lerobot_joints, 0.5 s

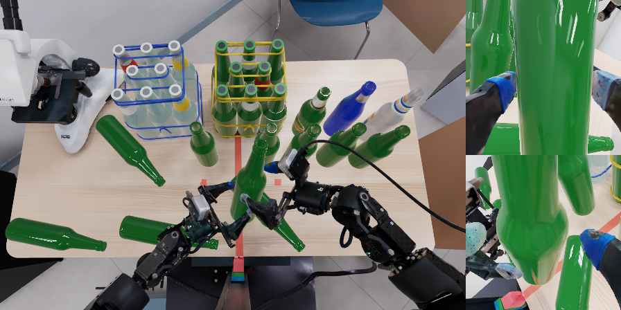R joints 11 56 -36 108 74 21 -31, 254 -41 236, 30 83 -46, 74 -51 -44, 92. L joints 3 -28 43 79 -25 -29 -33, 233 -18 182, 53 -84 10, -82 -48 33, 65. Camera 155 -4 873, 25 2 -97, -1 -100 -2
{"right_j1.pos": 11.3, "right_j2.pos": 56.0, "right_j3.pos": -36.0, "right_j4.pos": 108.2, "right_j5.pos": 73.7, "right_j6.pos": 20.7, "right_j7.pos": -30.7, "right_grip.pos": 100, "left_j1.pos": 2.9, "left_j2.pos": -28.4, "left_j3.pos": 43.1, "left_j4.pos": 79.3, "left_j5.pos": -24.6, "left_j6.pos": -28.9, "left_j7.pos": -33.5, "left_grip.pos": 70}

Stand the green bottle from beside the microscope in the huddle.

{"right_j1.pos": 11.4, "right_j2.pos": 51.7, "right_j3.pos": -35.7, "right_j4.pos": 107.2, "right_j5.pos": 71.1, "right_j6.pos": 19.4, "right_j7.pos": -32.9, "right_grip.pos": 100, "left_j1.pos": 1.0, "left_j2.pos": -30.2, "left_j3.pos": 46.7, "left_j4.pos": 79.2, "left_j5.pos": -26.8, "left_j6.pos": -26.9, "left_j7.pos": -34.6, "left_grip.pos": 26}
